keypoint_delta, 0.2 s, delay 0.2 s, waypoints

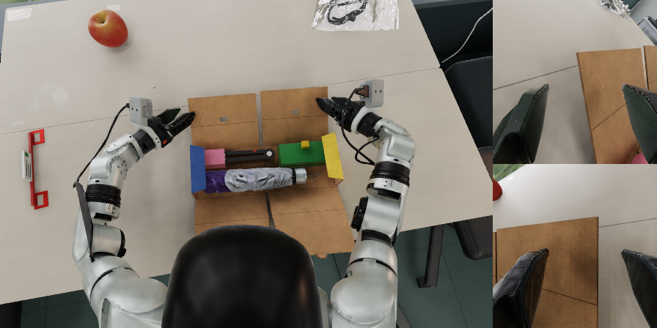R 191 608 353, -58 38 72, 78 53 35, 57. L -145 612 323, 65 26 72, 71 -55 -44, 58. Camera 671, 0 95 31, 100 0 0

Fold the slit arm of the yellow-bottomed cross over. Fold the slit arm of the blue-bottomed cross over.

R491500505495497498501503502 L511500505495503502501498498
